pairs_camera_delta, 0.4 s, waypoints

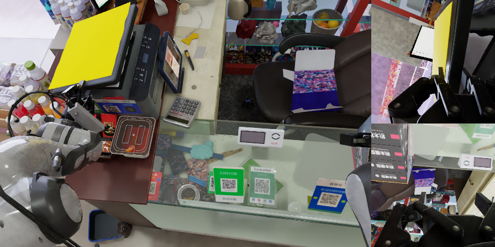R 464 38 745, 14 -2 99, -99 -1 14, 89. L -362 -134 1036, 13 -84 53, 43 53 73, 35. Camera 1104, -11 -48 -87

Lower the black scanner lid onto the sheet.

L: position x=+6 y=+0 z=+14 rotation rx=-4.7 ry=-7.4 rz=+7.0 grip=+9
